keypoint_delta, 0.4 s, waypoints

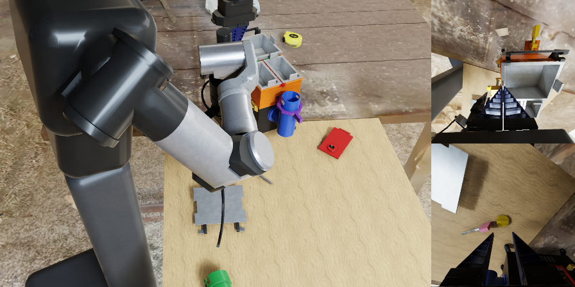R 39 826 794, -1 100 1, -54 -1 84, 43. L 53 668 1010, -1 100 -2, 92 2 40, 4. Camera 895, 0 73 69, 100 0 0

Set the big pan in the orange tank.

R500500500500500500500500500 L501505501496500498504501501
